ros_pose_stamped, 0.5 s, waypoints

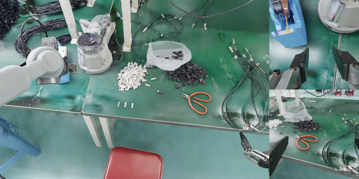R 422 -323 192, 94 27 -21, 28 -96 0, 100. L 625 354 125, 52 13 -85, 24 -97 -1, 36. Camera 109 21 835, 54 7 -84, 12 -99 0
right_pose: {position: {x: 0.4223, y: -0.3233, z: 0.1922}, orientation: {x: -0.772, y: -0.108, z: -0.620, w: 0.088}}
right_gripper: {position: 0.1004}
left_pose: {position: {x: 0.6252, y: 0.3540, z: 0.1250}, orientation: {x: -0.954, y: -0.114, z: -0.275, w: 0.038}}
left_gripper: {position: 0.0364}

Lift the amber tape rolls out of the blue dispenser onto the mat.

left_pose: {position: {x: 0.6571, y: 0.4024, z: 0.1348}, orientation: {x: -0.945, y: -0.140, z: -0.293, w: 0.045}}
left_gripper: {position: 0.0375}
